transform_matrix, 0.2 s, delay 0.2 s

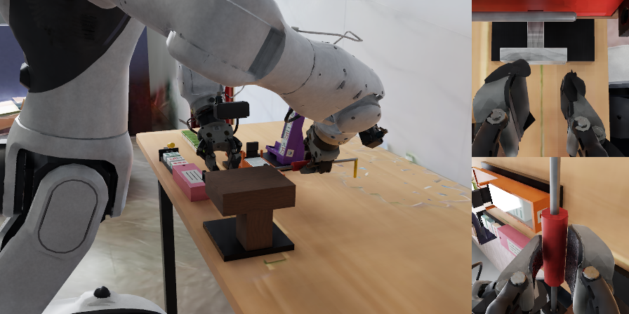R 398 -198 116, 12 70 -70, -1 -71 -71, 18. L 231 -142 96, -1 -72 -69, -100 3 -1, 23. Camera -75 -1043 442, 33 89 -31, 94 -34 0
right matrix: 0.992 -0.008 0.123 0.398 -0.093 -0.706 0.702 -0.198 0.081 -0.708 -0.702 0.116; gripper: 0.018
left matrix: -0.024 -1.000 -0.012 0.231 -0.691 0.025 -0.722 -0.142 0.722 -0.008 -0.692 0.096; gripper: 0.023

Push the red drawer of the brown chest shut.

right matrix: 0.993 -0.008 0.121 0.384 -0.091 -0.706 0.702 -0.198 0.080 -0.708 -0.702 0.115; gripper: 0.000
left matrix: -0.024 -1.000 -0.012 0.230 -0.691 0.025 -0.723 -0.142 0.723 -0.009 -0.691 0.096; gripper: 0.024
